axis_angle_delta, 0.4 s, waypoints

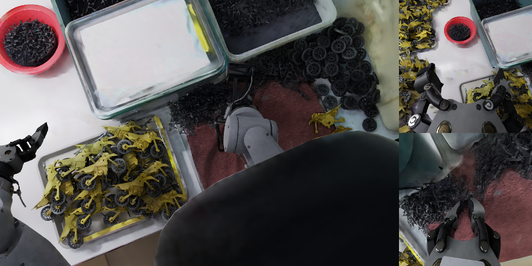R 361 -149 27, 47 -18 -87, -43 -90 -4, 16. L 457 348 211, 80 -22 -56, -27 -96 -1, 121. Camera 194 29 944, 14 -6 -99, -37 -93 0

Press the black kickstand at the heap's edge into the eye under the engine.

right position: -0.1 0.3 0.5; rotation: 0.70 0.49 0.52 3.8; gripper: 1.1
